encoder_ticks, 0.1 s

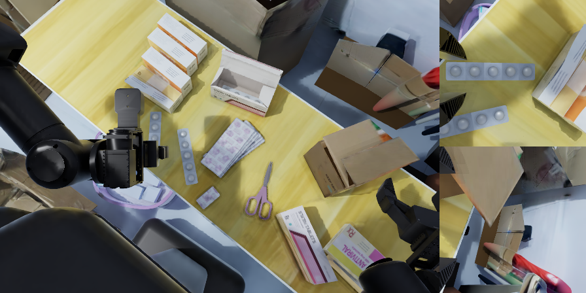R joints -2 -8 -14 -133 34 71 64, 477 -326 135, 77 24 -59, 29 -96 0, 94. L joints -83 59 -133 -154 117 -49 89, 248 203 58, 26 17 -95, 55 -84 0, 42. Camera 177 -41 756, 23 15 -96, 54 -84 0
2023,1953,1887,532,2435,2852,2780,94,1104,2720,530,296,3378,1485,3060,42

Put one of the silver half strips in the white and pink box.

2023,1953,1887,532,2435,2852,2780,94,1118,2716,519,305,3363,1478,3051,42
